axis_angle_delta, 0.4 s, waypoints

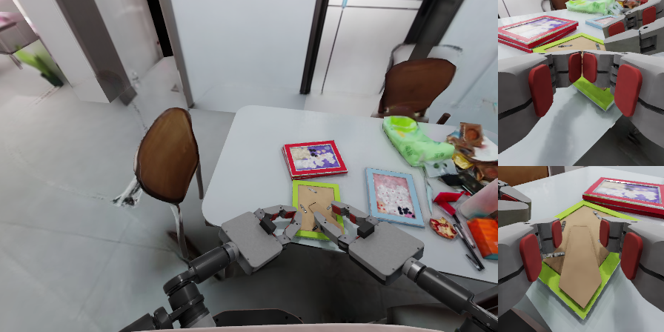R 443 -252 51, 78 45 -44, 49 -87 -3, 60. L 438 -156 52, 56 -74 -38, -81 -59 -2, 12. Base. Camera 83 -2 752, 63 -1 -78, -3 -100 -1

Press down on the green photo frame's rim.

right rotation: 0.63 0.39 -0.67 0.3; gripper: 6.0
left position: -0.1 0.0 -0.2; rotation: 0.24 0.97 -0.10 0.7; gripper: 1.3
base: 0.0 -0.1 0.0
